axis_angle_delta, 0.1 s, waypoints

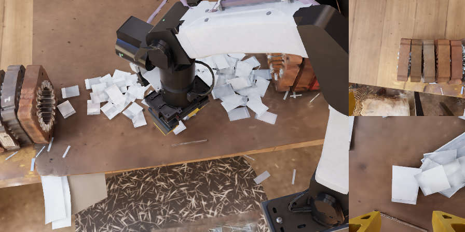R 226 -100 42, -2 -2 -100, 42 -91 1, 41. L 277 361 310, 48 3 -88, 2 -100 -2, 94. Camera -123 1 703, 47 -12 -87, -25 -97 0

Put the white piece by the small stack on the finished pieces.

right position: -0.6 -0.1 -1.1; rotation: -0.18 -0.23 -0.95 1.7; gripper: 4.1
left position: 0.0 0.0 0.0
